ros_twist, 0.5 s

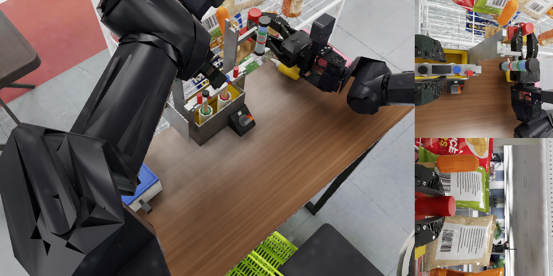R 653 -257 116, 100 3 1, 3 -100 0, 34. L 524 -3 202, 0 -48 -88, -100 -2 1, 25. Camera 178 310 774, 38 -31 -87, -65 -76 -1

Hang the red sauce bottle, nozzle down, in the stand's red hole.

right_twist: {linear: {x: 0.001, y: 0.000, z: -0.015}, angular: {x: 0.00, y: 0.00, z: 0.00}}
right_gripper: {position: 0.000}
left_twist: {linear: {x: 0.000, y: 0.000, z: 0.000}, angular: {x: 0.00, y: 0.00, z: 0.00}}
left_gripper: {position: 0.026}
